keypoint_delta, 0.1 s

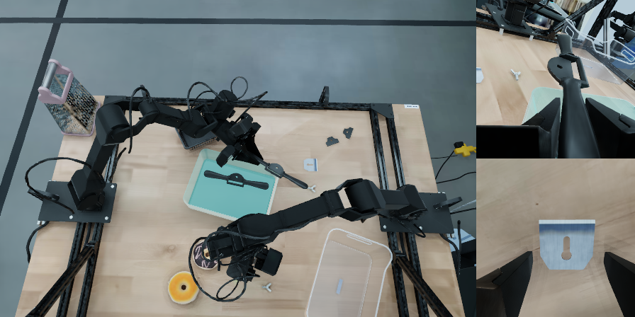R 25 1008 149, -5 99 -10, -91 0 41, 55. L 63 923 410, 75 20 -63, -52 -40 -75, 18. Camera 1029, 1 91 41, 100 -1 0

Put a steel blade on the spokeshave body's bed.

R499507499506501500498501503 L500500500510507514490492486
